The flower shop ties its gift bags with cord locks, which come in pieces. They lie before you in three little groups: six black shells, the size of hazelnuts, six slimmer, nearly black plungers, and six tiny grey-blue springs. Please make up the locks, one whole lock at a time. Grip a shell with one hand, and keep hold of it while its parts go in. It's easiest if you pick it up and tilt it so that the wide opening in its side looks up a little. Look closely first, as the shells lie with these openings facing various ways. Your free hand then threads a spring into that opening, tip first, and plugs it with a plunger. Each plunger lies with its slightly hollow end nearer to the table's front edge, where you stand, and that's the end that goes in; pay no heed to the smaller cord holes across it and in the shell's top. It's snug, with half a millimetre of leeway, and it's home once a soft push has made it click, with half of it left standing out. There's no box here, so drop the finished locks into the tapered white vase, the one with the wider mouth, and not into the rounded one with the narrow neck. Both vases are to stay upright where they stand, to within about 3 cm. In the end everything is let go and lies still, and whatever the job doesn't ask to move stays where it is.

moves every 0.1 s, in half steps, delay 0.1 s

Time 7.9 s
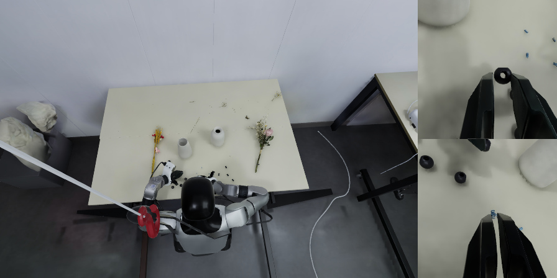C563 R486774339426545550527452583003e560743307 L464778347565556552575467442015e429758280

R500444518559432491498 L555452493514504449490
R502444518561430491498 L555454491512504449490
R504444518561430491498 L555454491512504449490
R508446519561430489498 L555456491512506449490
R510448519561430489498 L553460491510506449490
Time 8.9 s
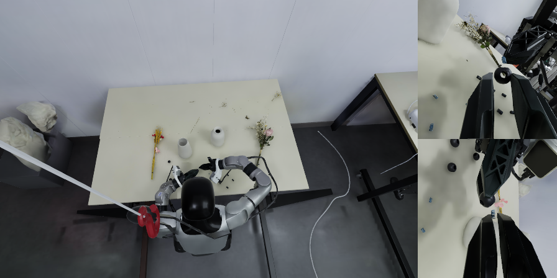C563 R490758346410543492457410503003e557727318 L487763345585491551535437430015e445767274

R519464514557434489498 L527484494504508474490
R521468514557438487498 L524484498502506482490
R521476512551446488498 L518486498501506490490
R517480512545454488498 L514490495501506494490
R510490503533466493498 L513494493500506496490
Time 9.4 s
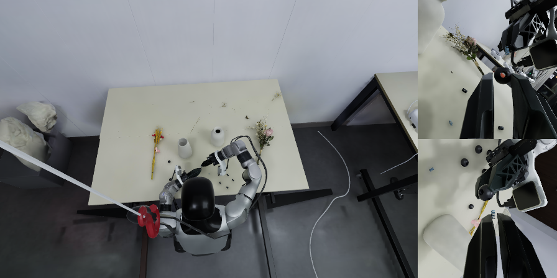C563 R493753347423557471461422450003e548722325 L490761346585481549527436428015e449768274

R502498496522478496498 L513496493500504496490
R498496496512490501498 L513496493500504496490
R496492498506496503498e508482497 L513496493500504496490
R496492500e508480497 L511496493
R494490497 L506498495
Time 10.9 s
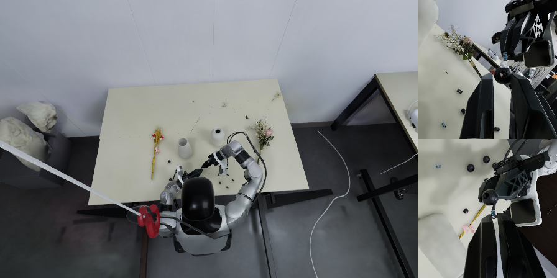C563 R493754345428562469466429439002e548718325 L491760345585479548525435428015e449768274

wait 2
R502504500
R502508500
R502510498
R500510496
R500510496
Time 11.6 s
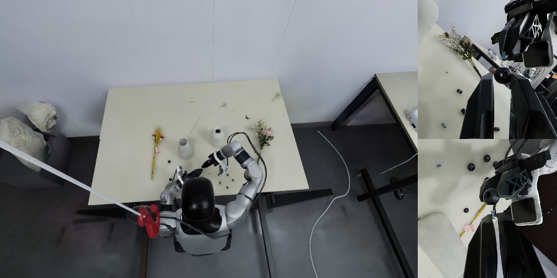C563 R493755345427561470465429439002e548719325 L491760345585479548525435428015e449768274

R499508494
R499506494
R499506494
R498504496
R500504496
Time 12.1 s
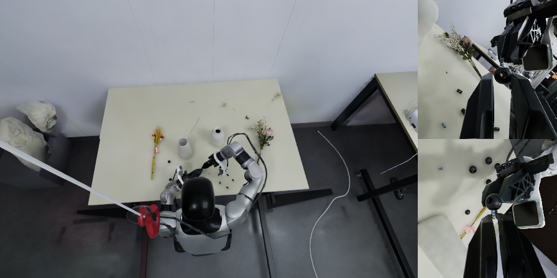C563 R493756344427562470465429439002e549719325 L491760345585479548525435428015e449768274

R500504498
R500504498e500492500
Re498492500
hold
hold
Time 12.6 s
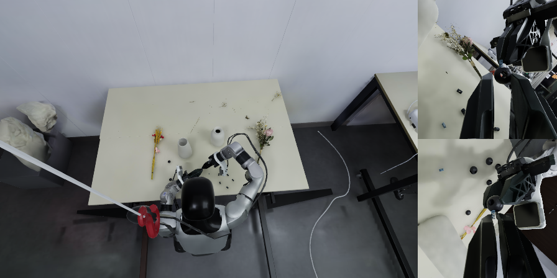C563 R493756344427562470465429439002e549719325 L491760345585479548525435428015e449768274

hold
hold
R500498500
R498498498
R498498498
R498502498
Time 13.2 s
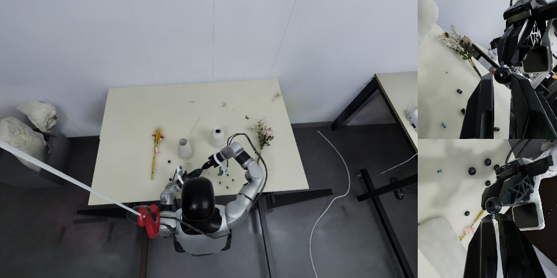C563 R492756344427561469465428439002e549719325 L491760345585479548525435428015e449768274

hold
hold
hold
hold
hold
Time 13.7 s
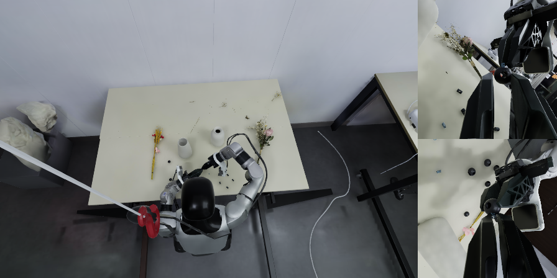C563 R492756344427562469465429439002e549719325 L491760345585479548525435428015e449768274

hold
hold
R500498500500500498514
R500498500500500498507
hold
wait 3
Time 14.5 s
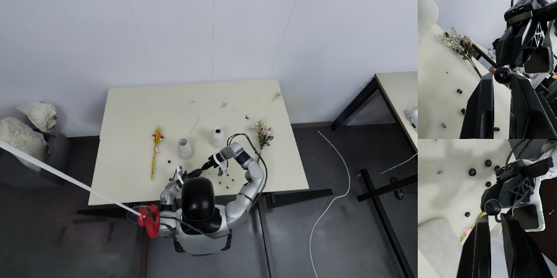C563 R493756344428562469465429439008e549719325 L491760345585479548525435428015e449768274

hold
R502496502
R505492506
R515492511501502494506
R525496518503506486506
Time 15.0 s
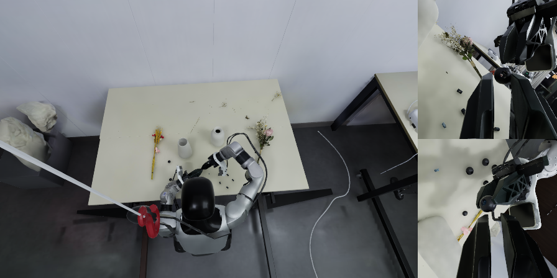C563 R493754344428562469465429439010e549717325 L491760345585479548525435428015e449768274

R544514524507514468500
R562530529508522455500
R578546531509526447500
R582554531509526445500
R588562532511526445500e502486498
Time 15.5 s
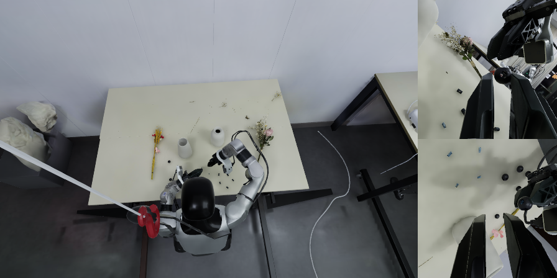C563 R504760350447583483438449441013e549714325 L491760345585479548525435428015e449768274

R588566530511526445500e498490500
R584570525509526447500
R580572525509528447500
R563564519508524453500
R553558515506522458500
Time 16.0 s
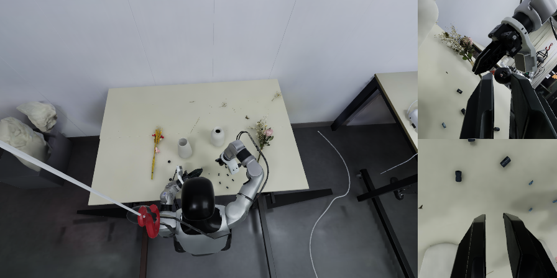C563 R520773356482598498415484451013e548714325 L491760345585479548525435428015e449768274

R536548507504516472500
R526544504502512480500
R516530501501506490500
R510516501501502494500
R512508501
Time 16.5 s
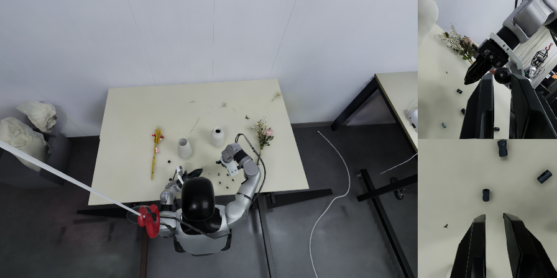C563 R523779357494600501410495456013e546718326 L491760345585479548525435428015e449768274

R512506499
R512506499
R512506499
R508506499
R506504499
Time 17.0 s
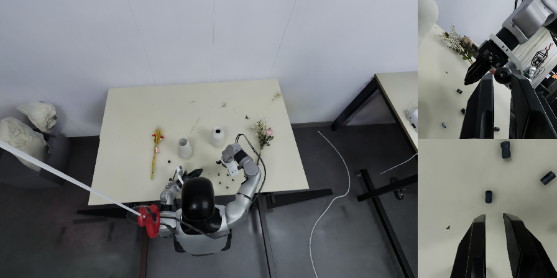C563 R524780357495600501410496457013e546718326 L491760345585479548525435428015e449768274

hold
hold
hold
hold
R500506502
R500510502
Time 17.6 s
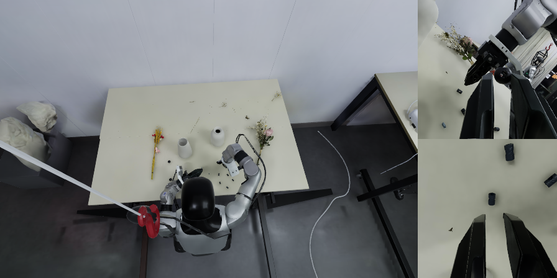C563 R524780357496600501410497457013e546718326 L491760345585479548525435428015e449768274

R500518504
R498522504
R498524504
R498520504502502500500
R498518504
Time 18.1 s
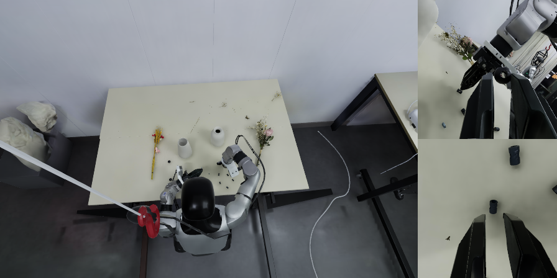C563 R524785357496600501410497457013e545720326 L491760345585479548525435428015e449768274

R498514502
R498508502
R498504502
hold
hold
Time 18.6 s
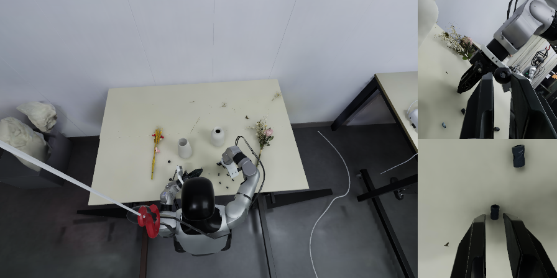C563 R524787357496600502410497457013e545722326 L491760345585479548525435428015e449768274

hold
hold
hold
hold
hold
R498500500500500500486
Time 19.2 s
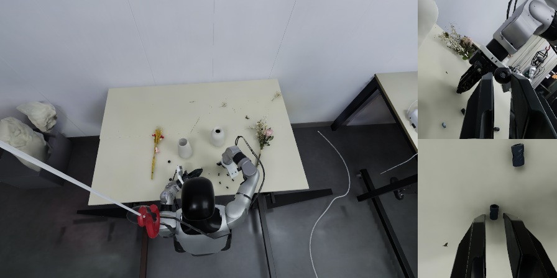C563 R524787357496600502410497457013e545722326 L491760345585479548525435428015e449768274

R500500500500500500486
R498500500500500500495
R498500500500500502494
R498500500500500500494
R496484498502500504494
R494470497503500508494
R478450496510500529494
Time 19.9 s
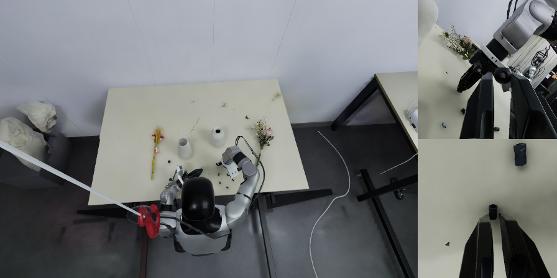C563 R525785358495600503409497459006e548721325 L491760345585479548525435428015e449768274

R464440497516498546494
R446432495521498558494
R431432490523494564494
R425426489526496567494
R423422489526496569494
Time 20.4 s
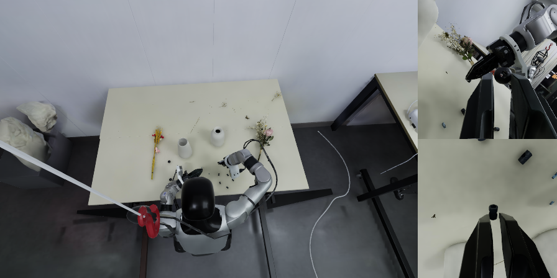C563 R518774356459590516415469457006e559718317 L491760345585479548525435428015e449768274

R418420491528496569494
R418418491528496569494
R423420489528498569494
R427420490530498569494
R433426490530498567494
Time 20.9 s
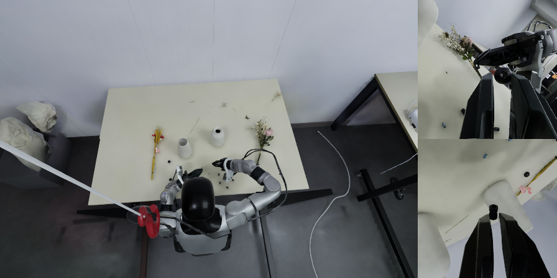C563 R504761352422556528438440449006e566720308 L491760345585479548525435428015e449768274

R439430491533498565494
R451444488529500559494
R459454486526500552494
R473472486519500538494
R481484482514498523494
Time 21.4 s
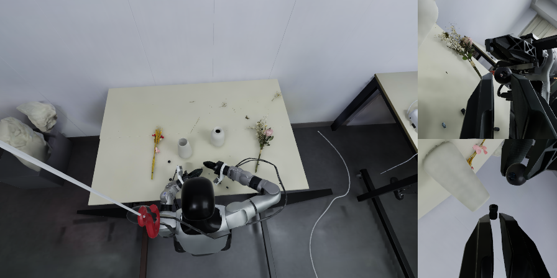C563 R495755350408519535462430440006e568727306 L491760345585479548525435428015e449768274

R491496483509498511494
R493498485506498505494
R495500490
R495500490
R497502490
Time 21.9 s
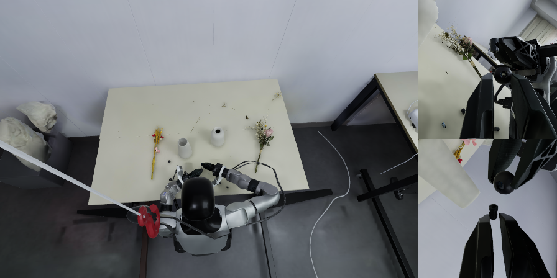C563 R493754348407511536467430436006e567731305 L491760345585479548525435428015e449768274

R497500490
R497500490
R497498492
R497498494
R497498494
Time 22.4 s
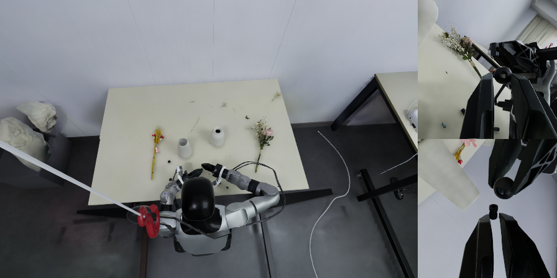C563 R493755347407511536467430436006e567731305 L491760345585479548525435428015e449768274

R497498494
R498498496
R498496498
hold
hold
hold
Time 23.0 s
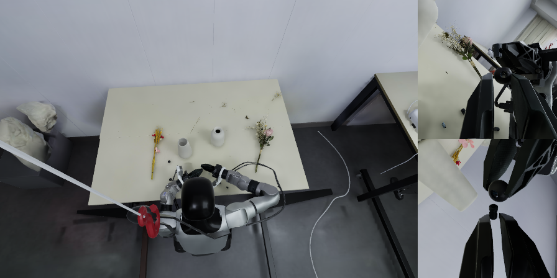C563 R492755347407511535468430436006e567731304 L491760345585479548525435428015e449768274

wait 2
R504498496
R507496493
R505500490
R501504488
R499506492
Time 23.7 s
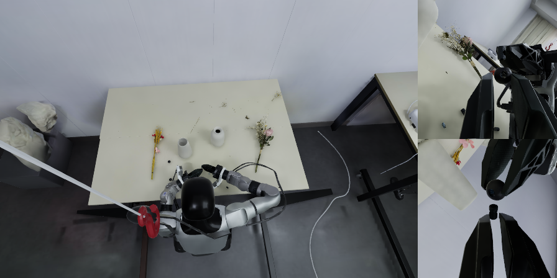C563 R493755345407511536467430436006e568731303 L491760345585479548525435428015e449768274

R497506492
R499506494
R499506494
R498506496
R498506496
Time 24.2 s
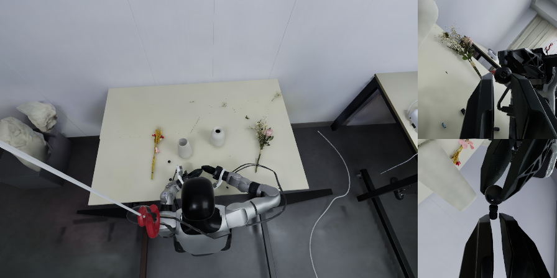C563 R493755344407510536467431436006e568731303 L491760345585479548525435428015e449768274

R498506496
R498506496
R498506496
R498506496
R498504496
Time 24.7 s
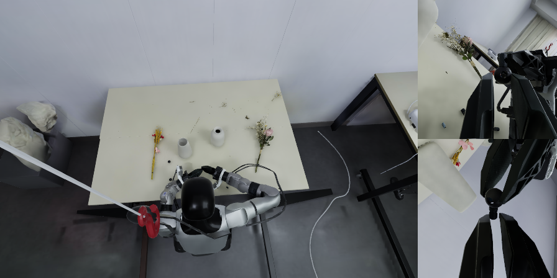C563 R493756344407510536468431436006e568732303 L491760345585479548525435428015e449768274

R498504496
R500504496
R500504496
R500502498
R498502498
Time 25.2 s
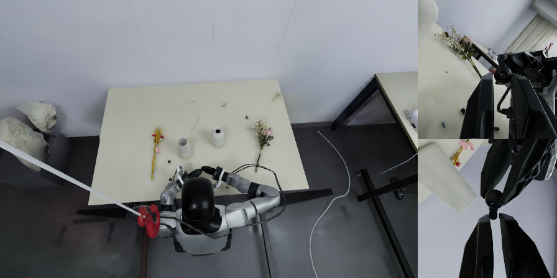C563 R493756344407510536467431436006e568732303 L492760345585479548525435428015e449768274

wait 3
R498504496
R498504496
R499506494
R498504496
R500504496
R500502498
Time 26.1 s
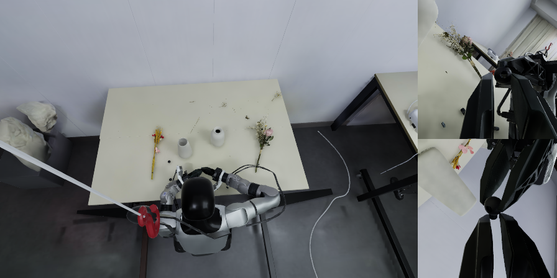C563 R493757343407511535468430436006e568732303 L491760345585479548525435428015e449768274

hold
hold
hold
hold
R500502498500500500514
R500502498500500500506
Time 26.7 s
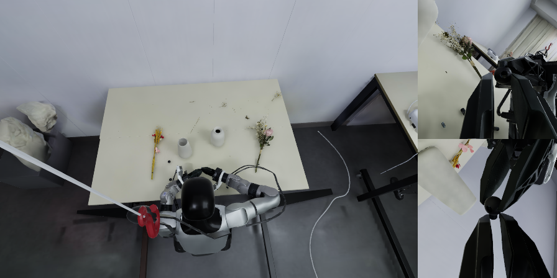C563 R493757343407510536468431436008e568733302 L491761345585479548525435428015e449768274

hold
hold
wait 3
R502498502
R504496502
R510490505
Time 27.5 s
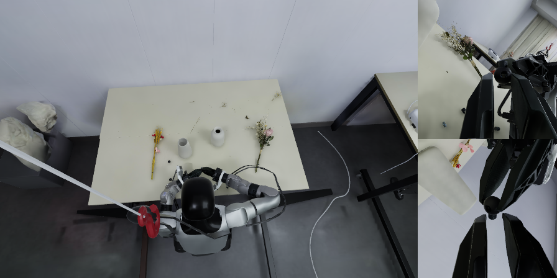C563 R493757343407510535468431435012e568732302 L491761345585479548525435428015e449768274

R515486509
R517484514496504496500
R517480517495506494500
R516486519485512483500 L489492513
R516496519476518472500 L480480526
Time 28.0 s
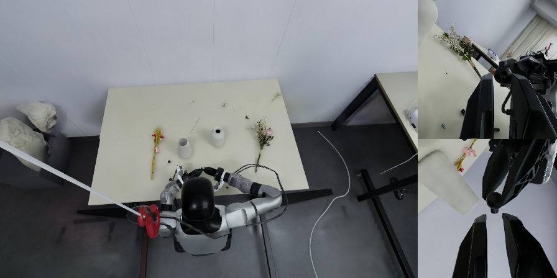C563 R496756343408518535463429440012e569728302 L492759345586479547524436427015e448767277

R515508517467522461500 L461466555497500506490
R515518515460524454500 L441458577495498510490
R515528513458526452500 L432458588496500524490
R517534512456526452500 L428464590495500536490
R515538509456526452500 L428476586496500550490
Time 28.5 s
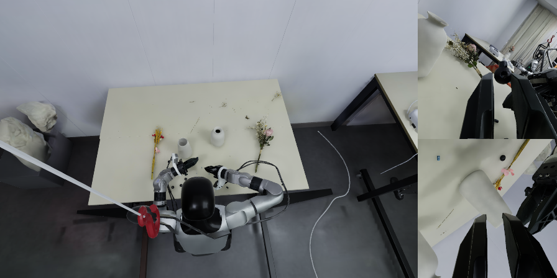C563 R497760345424553537435433463012e568722306 L485750358589487543528440425015e441762291

R517540512456528452500 L433482583497500556490
R521544512456530450500 L439496573496502564490
R521544514456530450500 L450508564496506570490
R523542514458530450500 L453518556496506574490
R523542514458530450500 L453522552497504578490
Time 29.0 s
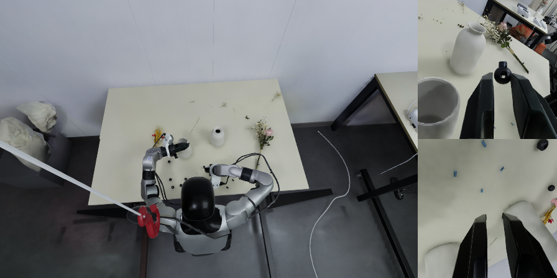C563 R498770345459589522409459495012e557723318 L472744375587531538548463420015e433739311

R521536514462530455500 L456530542499504578490
R519532514464530457500 L455532536499504578490
R517524514471526463500 L462532527500502568490
R513520513475524470500 L468528519501502560490
R511516513486518481500 L475528512502500542490
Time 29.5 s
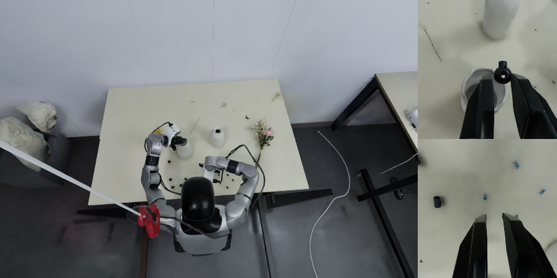C563 R500778346491600501401491515012e544725326 L467749381562571532554491416015e437724319

R505516512493514489500 L481524510502498528490
R505504514498510496500 L485510509503496512490
R501498512500508500500 L489500509503496506490
R501492510502506500500 L487492507
R499492510502506502500 L487492507
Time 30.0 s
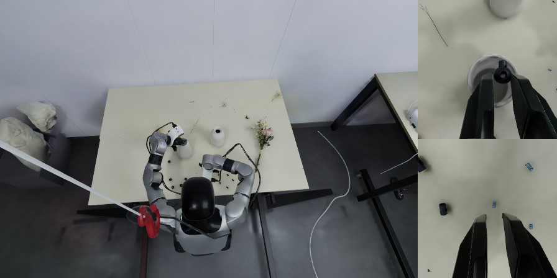C563 R501781346497600497402497518012e541727327 L466752382554578531553496416015e439723320

R499490510502506502500 L489492507
R499490510502506502500 L489492507
R497490510502506502500 L489492507
R497492508 L495492506
R497494506 L498492504
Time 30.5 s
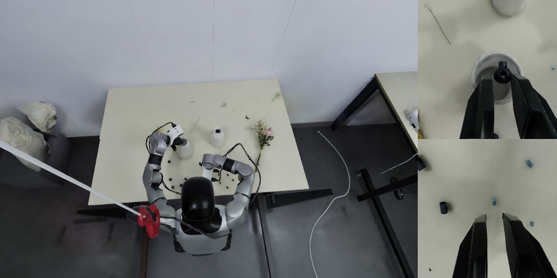C563 R501780347496600497402497520012e541726327 L464752382553578532555498416015e439723320

R500496502 L500494502
R500498502 L500494500
L500494500
L502496500
L504496500
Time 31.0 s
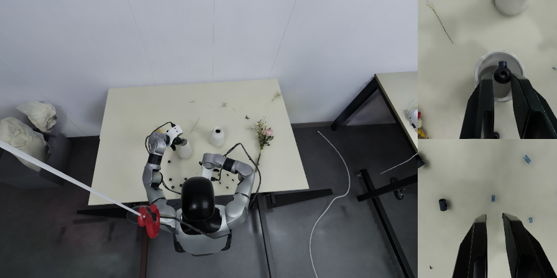C563 R501780347496600497402496521012e541726327 L464752382553578533555498417015e439723320

L504496500
hold
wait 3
L500500500500502500514
L500500500500500500512
L500502500500500500510
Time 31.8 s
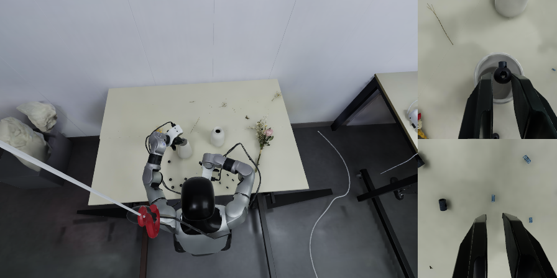C563 R501780347496600497402496521012e541726328 L464751383553578533555499416025e439723320

hold
hold
hold
L499488490500502502500
L500474478502504504500
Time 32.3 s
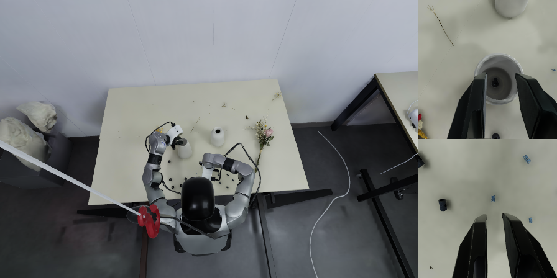C563 R501780347496600497402496521012e541726328 L464751382553578534555499416025e437723319

L500470448511516517500
L503476424518528528500
L502498410521544538500
L504512412522552544500
L494536431518560546500
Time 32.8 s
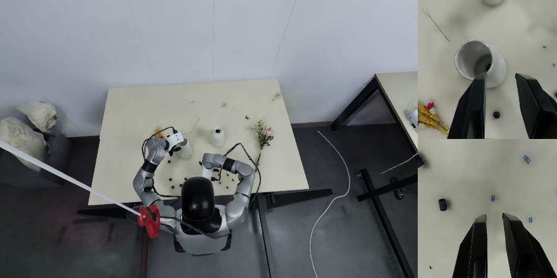C563 R501780347496600497402496521012e541726328 L463746368544583534535519408025e428723313

L485558446512564549500
L476576458504566545500
L467582459498566542500
L464584449493566536500e482500476
L461584440489564533500e482496476
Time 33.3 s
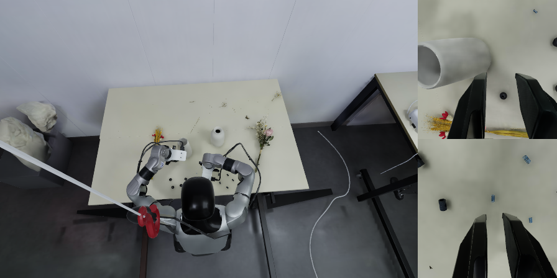C563 R501780347496600497402496521012e541726328 L462757359531592522485528405025e423724307

L461582422482560527500
L470576411478560520500
L466568403476556518500
L469562399475554514500
L476554410475548510500
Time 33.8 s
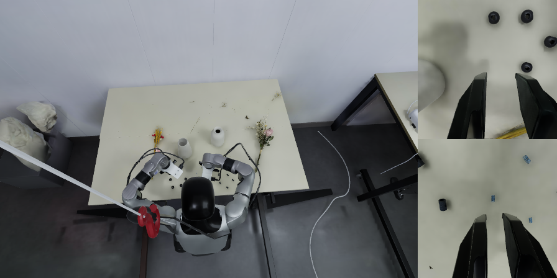C563 R501780347496600497402496521012e541726328 L455773340519598498439510422026e419724302

L479548422475542506500
L485544446480530504500e500500500
L487544465484518503500e503500506
L488532479488506503500
L489524483490500501500
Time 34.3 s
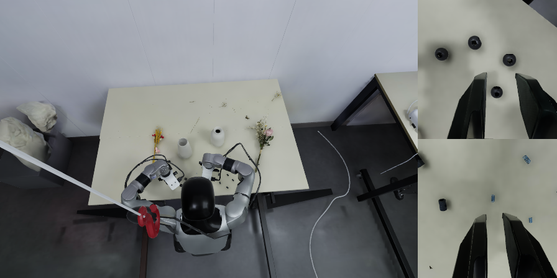C563 R501780347496600497402496521012e541726328 L454781330515598484422501437026e418725300

L493512489494498501500
L493510491
L495508492
L493508493
L495506494
